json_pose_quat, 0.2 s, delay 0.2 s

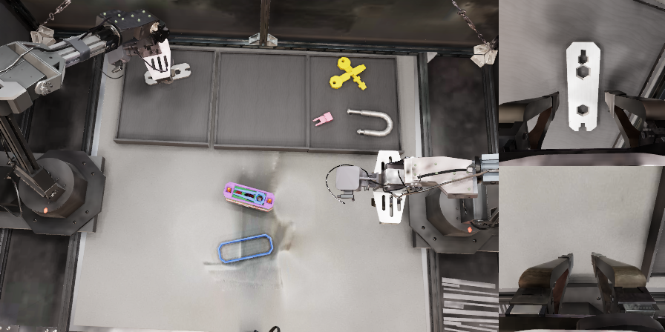R 12 -269 103, -1 0 -100, 100 0 -1, 20. L 325 243 32, 0 0 -100, 96 28 0, 51. Camera -164 10 1061, 23 1 -97, 5 -100 0
{"right": {"position": [0.012, -0.269, 0.103], "rotation": [0.003, -0.708, -0.706, 0.001], "gripper": 0.020}, "left": {"position": [0.325, 0.243, 0.032], "rotation": [0.001, -0.598, -0.801, 0.003], "gripper": 0.051}}

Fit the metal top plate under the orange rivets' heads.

{"left": {"position": [0.325, 0.244, 0.020]}}
